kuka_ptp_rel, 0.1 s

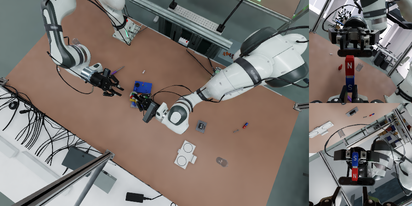R joints -4 19 28 -114 92 114 77, 533 -68 336, -5 99 -10, -86 1 50, 35. L joints -23 24 -5 -112 -101 113 106, 502 7 284, -8 -99 -10, -86 1 52, 11. Camera 594 201 971, -16 -10 -98, -51 86 -1

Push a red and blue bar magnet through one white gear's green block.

R: GRIP(34.2)
L: GRIP(0.0)
